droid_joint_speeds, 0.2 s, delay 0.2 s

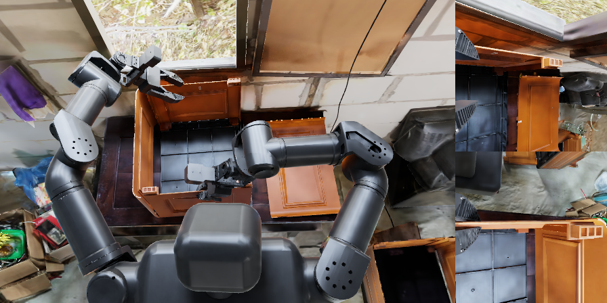R joints -89 -32 82 -128 -94 67 -5, 279 69 261, -2 51 -86, 100 4 1, 6. L joints 70 152 44 -51 83 -4 -66, 618 137 322, 4 -72 -69, -100 -6 0, 50. Camera -36 -27 1318, 40 1 -92, -2 -100 -2

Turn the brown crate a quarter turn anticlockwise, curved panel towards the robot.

[0.02, 0.03, 0.01, -0.17, -0.42, -0.03, -0.49, 1.00, 0.00, 0.00, 0.00, 0.00, 0.00, 0.00, 0.00, 0.47]
